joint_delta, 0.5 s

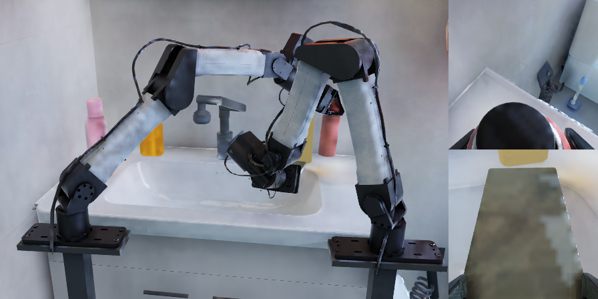R joints 58 108 36 15 61 53, 294 -115 165, 89 -24 -40, -26 -97 0, 65. L joints -53 141 135 -27 3 2, 396 -242 318, 45 -70 -55, -84 -54 0, 49. Camera -853 -76 659, 93 9 -35, 9 -100 0

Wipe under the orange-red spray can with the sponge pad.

R500500500500500500460 L497469488518519507457
